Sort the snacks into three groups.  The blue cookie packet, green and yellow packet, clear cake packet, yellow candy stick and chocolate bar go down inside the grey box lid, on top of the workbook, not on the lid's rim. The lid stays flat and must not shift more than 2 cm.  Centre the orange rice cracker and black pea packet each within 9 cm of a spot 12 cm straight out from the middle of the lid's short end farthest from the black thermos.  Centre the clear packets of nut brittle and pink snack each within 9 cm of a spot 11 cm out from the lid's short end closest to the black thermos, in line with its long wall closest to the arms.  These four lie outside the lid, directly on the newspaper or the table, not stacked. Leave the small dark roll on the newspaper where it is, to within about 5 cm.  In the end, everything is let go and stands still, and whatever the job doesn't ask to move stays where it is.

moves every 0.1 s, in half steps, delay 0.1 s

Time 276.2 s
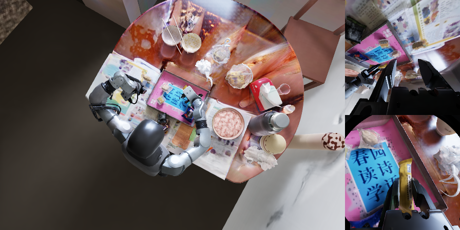C582 R526825327476576560583484553021e536775257 L461798329525594522441497581046e416756306

R509506507496512500500e492498510
R501496506
R498492508
R493490509
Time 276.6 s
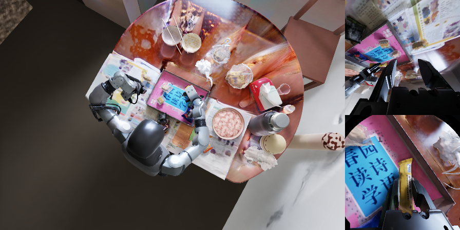C582 R527827327480578559586486548021e535775259 L461798329525594522441497581046e416756306

R493490509
R497492507
R498496504
R498498504
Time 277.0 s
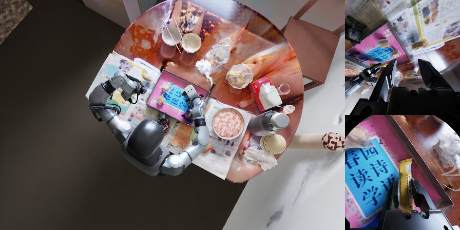C582 R527826328479578560586485549021e535775259 L461798329525594522441497581046e416756306

R498498501
hold
hold
hold
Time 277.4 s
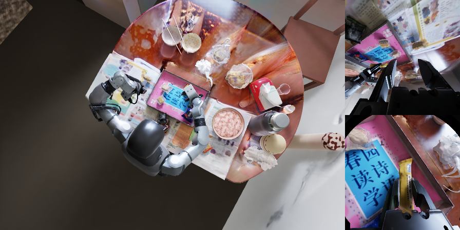C582 R526826328479577560586485550021e535775259 L461798329525594522441497581046e416756306

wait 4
R502508499500500500490
R502514499
R500518500
R497522499
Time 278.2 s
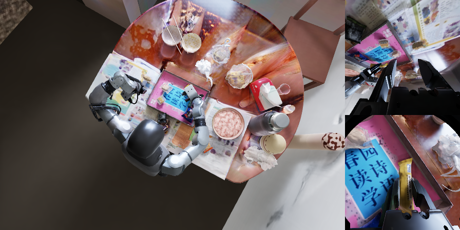C582 R527827328479577560586484549021e535775259 L461798329525594522441497581046e416756306

R496520498
R498518497
R496512498498500501516
R495510499498500501516
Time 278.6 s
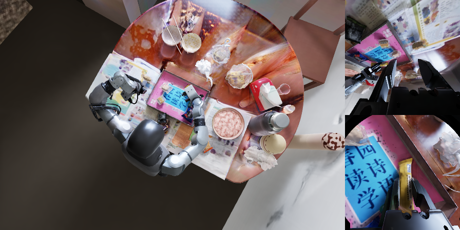C582 R527828329480577560586484549025e534776259 L461798329525594522441497581046e416756306

R493508497498500501510
R496506498
R495506496
R495506496
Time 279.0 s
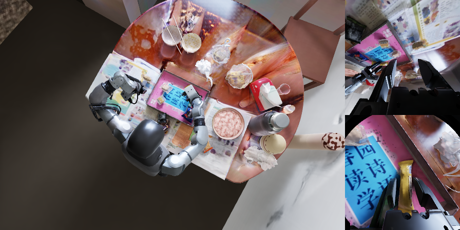C582 R527829329480577561586484549035e534776259 L461798329525594522441497581046e416756306

R495506496
R496494498
R497482499
R500464500
